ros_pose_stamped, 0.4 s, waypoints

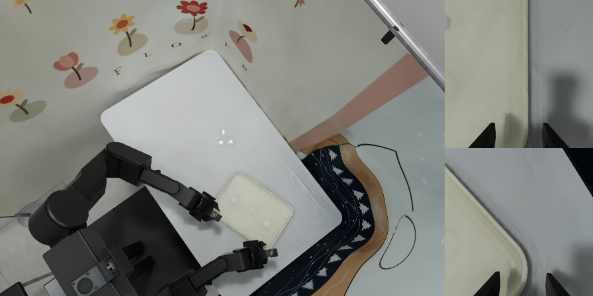R 427 -271 34, 55 -26 -79, -42 -91 1, 35. L 350 -45 40, 23 -57 -79, -94 -35 -1, 36. Camera 389 -47 1421, 10 14 -99, 81 -59 0
right_pose: {position: {x: 0.4268, y: -0.2714, z: 0.0341}, orientation: {x: 0.925, y: -0.201, z: 0.315, w: 0.074}}
right_gripper: {position: 0.0353}
left_pose: {position: {x: 0.3498, y: -0.0447, z: 0.0400}, orientation: {x: 0.775, y: -0.540, z: 0.272, w: 0.181}}
left_gripper: {position: 0.0364}

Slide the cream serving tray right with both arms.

right_pose: {position: {x: 0.4345, y: -0.2750, z: 0.0179}, orientation: {x: 0.924, y: -0.207, z: 0.312, w: 0.073}}
right_gripper: {position: 0.0360}
left_pose: {position: {x: 0.3507, y: -0.0553, z: 0.0229}, orientation: {x: 0.776, y: -0.540, z: 0.268, w: 0.186}}
left_gripper: {position: 0.0361}
